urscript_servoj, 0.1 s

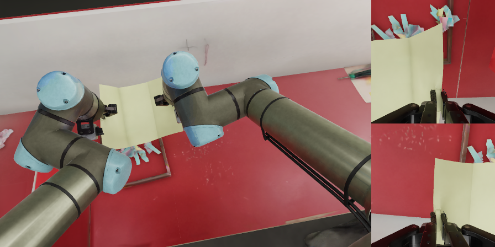R joints 106 -80 108 -141 -95 10, 558 -47 191, 38 2 -92, -10 99 -2, 9. L joints 56 -89 117 -137 -77 -30, 545 190 193, 38 2 -92, 1 100 3, 9. Camera 112 -5 859, 47 -8 -88, -17 -99 0
servoj([1.8468, -1.3910, 1.8837, -2.4530, -1.6596, 0.1710]) # right
rq_move(230) # right
servoj([0.9844, -1.5593, 2.0506, -2.3885, -1.3451, -0.5180]) # left
rq_move(230) # left

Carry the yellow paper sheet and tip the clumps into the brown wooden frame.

servoj([1.8140, -1.4055, 1.8911, -2.4066, -1.6372, 0.1460]) # right
rq_move(255) # right
servoj([0.9653, -1.5435, 2.0233, -2.3362, -1.3655, -0.5382]) # left
rq_move(254) # left
